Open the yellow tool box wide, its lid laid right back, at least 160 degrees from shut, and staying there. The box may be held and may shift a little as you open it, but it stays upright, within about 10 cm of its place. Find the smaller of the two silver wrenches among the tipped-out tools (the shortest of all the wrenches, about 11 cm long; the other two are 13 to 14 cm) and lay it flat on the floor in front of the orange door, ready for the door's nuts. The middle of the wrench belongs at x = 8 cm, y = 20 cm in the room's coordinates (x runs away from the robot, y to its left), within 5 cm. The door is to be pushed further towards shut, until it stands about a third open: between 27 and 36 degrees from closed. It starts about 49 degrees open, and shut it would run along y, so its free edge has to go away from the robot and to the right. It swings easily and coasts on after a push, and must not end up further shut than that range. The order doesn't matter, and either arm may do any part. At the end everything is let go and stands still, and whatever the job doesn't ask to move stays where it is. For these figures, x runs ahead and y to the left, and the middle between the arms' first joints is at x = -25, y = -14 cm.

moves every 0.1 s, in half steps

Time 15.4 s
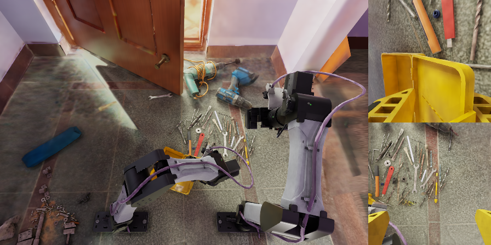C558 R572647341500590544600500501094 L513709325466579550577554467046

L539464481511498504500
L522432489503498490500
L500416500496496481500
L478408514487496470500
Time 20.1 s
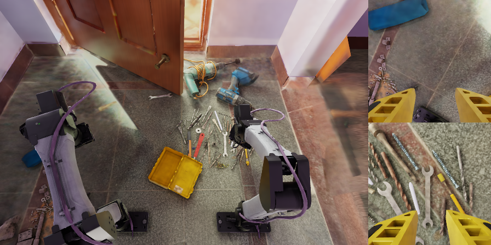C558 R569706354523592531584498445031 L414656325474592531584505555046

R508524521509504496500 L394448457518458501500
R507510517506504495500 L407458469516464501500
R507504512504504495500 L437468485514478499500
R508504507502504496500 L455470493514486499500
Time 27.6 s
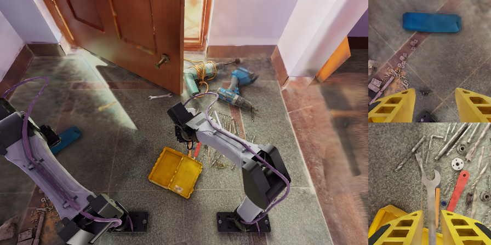C558 R506692352497591542599498512018 L396649318466589531567500574046

R325472495509436508490
R322472498509434508490
R318474496510432510490
R315476492510430510490
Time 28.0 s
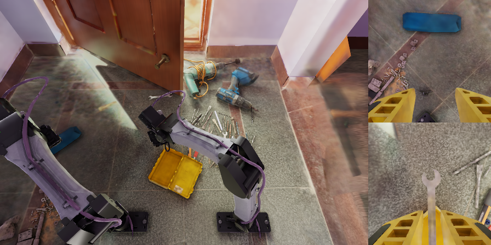C558 R478693350483590539590498544018 L396649318466589531567500574046

R314478488508428511490
R315480485508426511490
R318480483507426510490
R337498484506432508490
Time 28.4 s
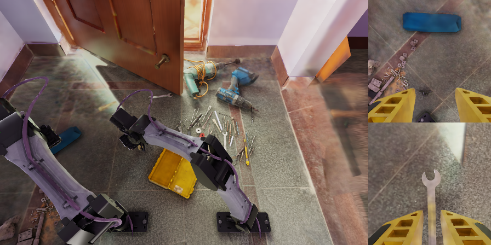C558 R448695348467589532569499572018 L396649318466589531567500574046

R352516488505440506490
R394542498502458503490
R426558507501472502490
R452564513501484502490
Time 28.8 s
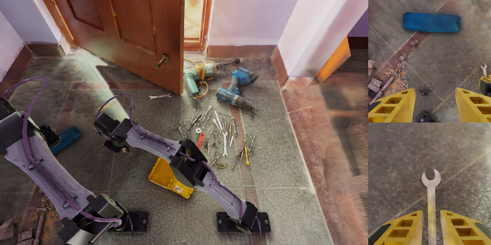C558 R431707348462589525553499585018 L396649318466589531567500574046

R457558519502490503490
R461534519503494508490
R466514518504494512490
R474496512505494514490
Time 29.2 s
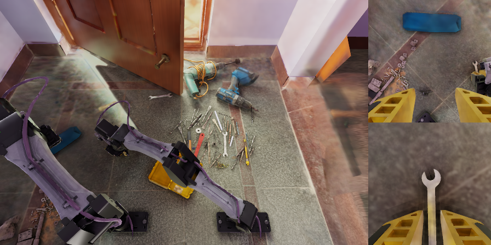C558 R429719350464590524552498585018 L396649318466589531567500574046

R474488512506496515490
R480488510506496511490
R486486508504496509490
R491486504502496506490
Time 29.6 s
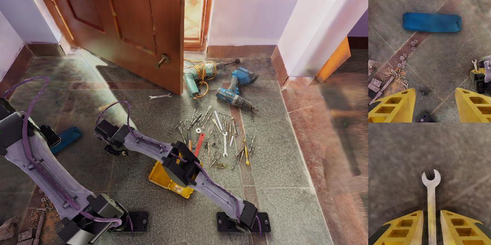C558 R427719350461589525552498586018 L396649318466589531567500574046

R491486504502496506490
R491486504502496506490
R492486503502496506490
R492486503502496506490
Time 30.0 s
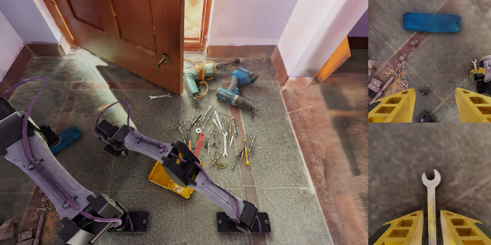C558 R426719351460588525551498586018 L396649318466589531567500574046

R495488504
R497488502
R500488503
R501488502
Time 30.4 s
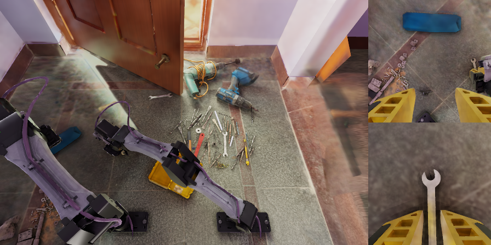C558 R426719351459588525550499587018 L396649318466589531567500574046

R501488502
R501488502
R500488500
R500488500
R500490500
R501490502
R500488500
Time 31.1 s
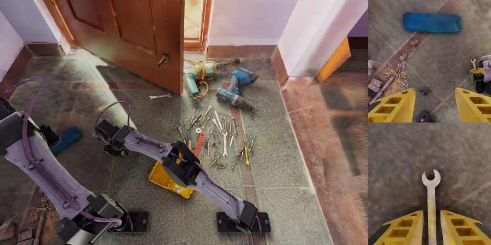C558 R426719350459588524549499587018 L396649318466589531567500574046

R498490501
R498490501
R498490504
R496490505
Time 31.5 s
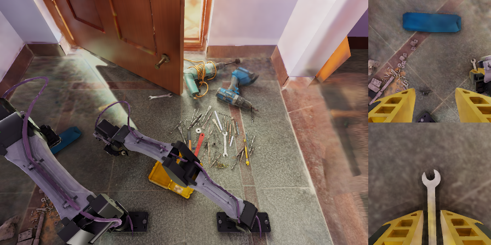C558 R426719350459588524549499587018 L396649318466589531567500574046

R495492504
R497494502
R497494502
R497494502501502502514
R497496502501502502514
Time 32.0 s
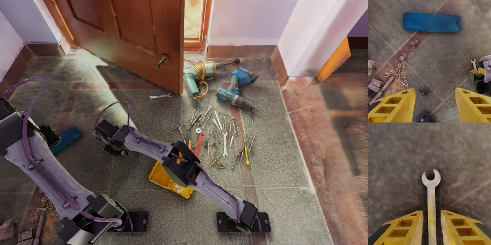C558 R426718350459588524549499587025 L396649318466589531567500574046

R497496502501502502512
hold
hold
hold
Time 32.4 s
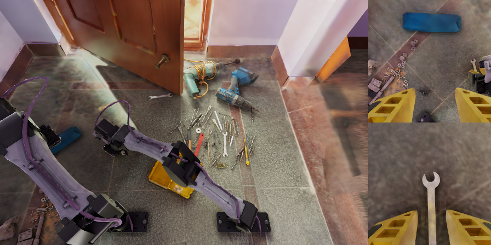C558 R426718350459588524550499587031 L396649318466589531567500574046

R508480497
R517462493
R533436483
R545424477
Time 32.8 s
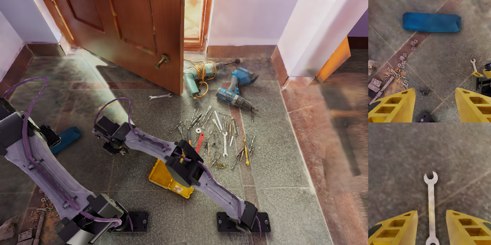C558 R428709349457587525550499587031 L396649318466589531567500574046

R558416467
R570416460
R572430459497500492500
R567444463496500491500
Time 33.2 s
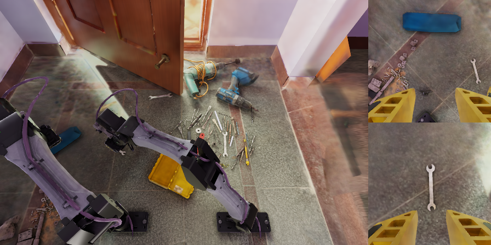C558 R436690344454585527550499587031 L396649318466589531567500574046

R551472472496500491500
R542498476493500488500
R531524482492500486500
R523536488492500486500
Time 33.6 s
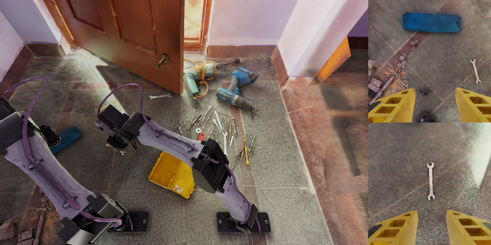C558 R440683342454585527550499587031 L396649318466589531567500574046

R518538491493500488500
R514536492494500489500
R512534493496500491500
R512534493496500491500
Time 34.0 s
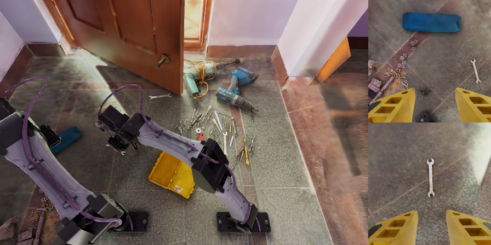C558 R441685341456586526550499587031 L396649318466589531567500574046

R511528494497500492500
R506516498
R502510499
R500506500
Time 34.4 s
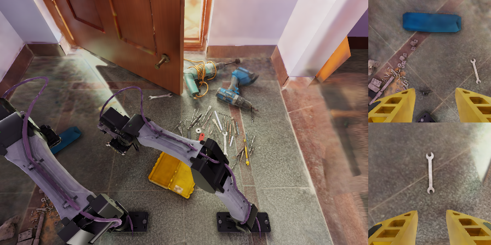C558 R443687341458587525550499586031 L396649318466589531567500574046

R500506500
R498504501
R498504501
R498504501
R498504501
R498504501
R498504501
R498504501
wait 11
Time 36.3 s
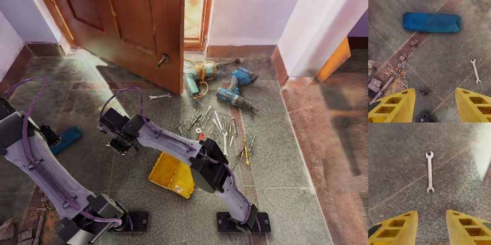C558 R443688341459588525550499586031 L396649318466589531567500574046

hold
hold
hold
hold
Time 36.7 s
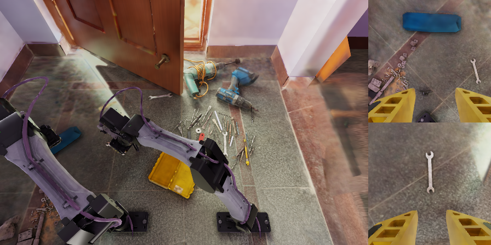C558 R443688341459588525550499586031 L396649318466589531567500574046

hold
hold
hold
hold
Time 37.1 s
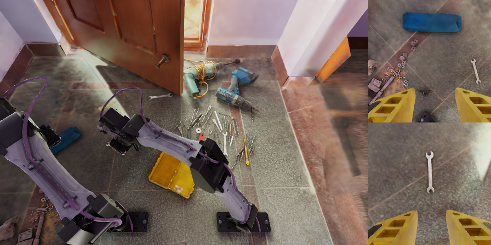C558 R443688341459588525550499586031 L396649318466589531567500574046

done
